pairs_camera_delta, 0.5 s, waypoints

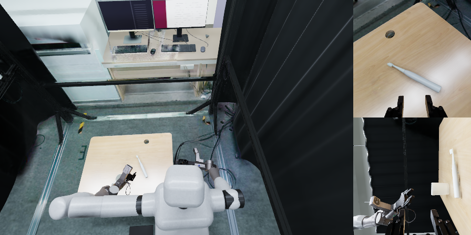R 6 354 1379, -99 -15 -1, -10 60 80, 43. L -329 409 1290, 27 -20 94, 86 48 -15, 36. Camera 1499, -1 -56 -83

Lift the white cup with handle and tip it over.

R: position x=+0 y=+0 z=+0 rotation rx=+0.0 ry=+0.1 rz=+0.0 grip=-1 | L: position x=-93 y=+100 z=+26 rotation rx=-15.4 ry=-10.2 rz=-15.8 grip=+1
